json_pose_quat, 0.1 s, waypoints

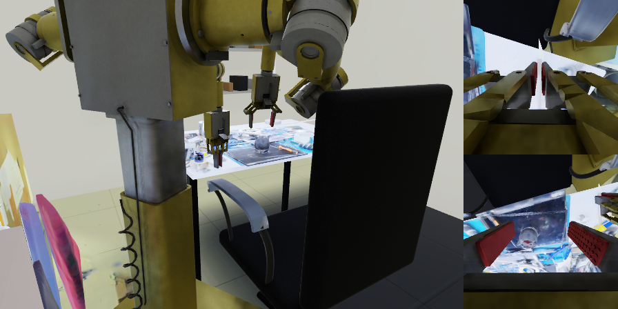R 498 -83 148, 16 14 -98, -69 72 -1, 78. L 356 31 17, -1 -1 -100, -96 29 0, 6. Camera -509 -525 384, 83 47 -31, 50 -87 0
{"right": {"position": [0.498, -0.083, 0.148], "rotation": [0.100, -0.373, 0.922, 0.037], "gripper": 0.078}, "left": {"position": [0.356, 0.031, 0.017], "rotation": [0.006, 0.598, -0.802, 0.002], "gripper": 0.006}}

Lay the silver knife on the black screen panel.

{"right": {"rotation": [0.101, -0.374, 0.921, 0.036], "gripper": 0.074}, "left": {"position": [0.356, 0.031, 0.023], "rotation": [0.007, 0.597, -0.802, 0.001], "gripper": 0.000}}
